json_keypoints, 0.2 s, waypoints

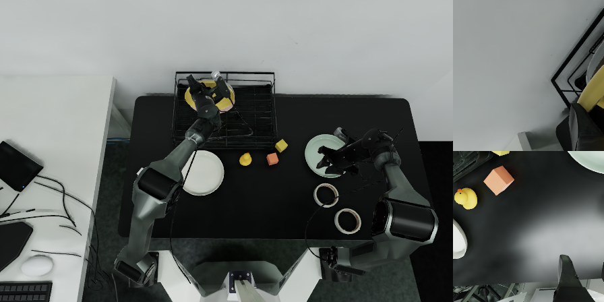R 291 -289 187, -2 37 -93, -48 -82 -32, 26. L 574 128 256, 82 25 -51, -39 -40 -83, 4. Camera 30 40 1094, 34 -1 -94, -3 -100 0
{"right": {"points": [293.3, -334.0, 298.7, 302.0, -270.6, 194.7, 280.2, -308.1, 180.1]}, "left": {"points": [475.5, 98.2, 317.4, 569.6, 123.2, 246.2, 578.9, 132.8, 265.9]}}

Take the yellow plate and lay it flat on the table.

{"right": {"points": [293.8, -327.9, 299.9, 303.3, -264.9, 195.6, 282.1, -303.3, 180.7]}, "left": {"points": [455.0, 94.0, 377.4, 547.7, 118.5, 304.6, 556.1, 126.8, 320.8]}}
